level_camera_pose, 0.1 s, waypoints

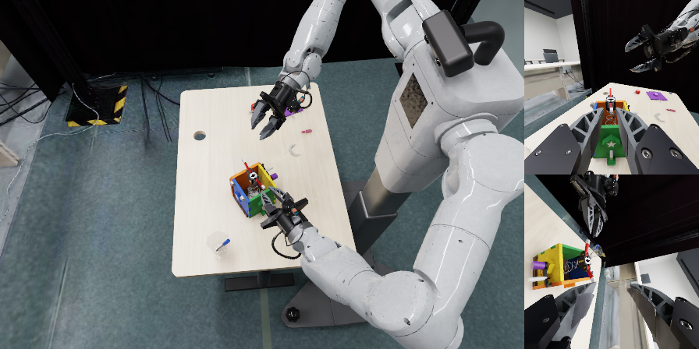R -20 803 621, -54 34 -77, -46 -88 -7, 55. L 12 871 448, -51 20 84, 86 1 52, 18. Camera 1071, 0 86 50, 100 0 0
R495701405446534423454412493055 L503718362449520584586501552018

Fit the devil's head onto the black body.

R495712413456546423463412469054 L503718362449520584586501552019
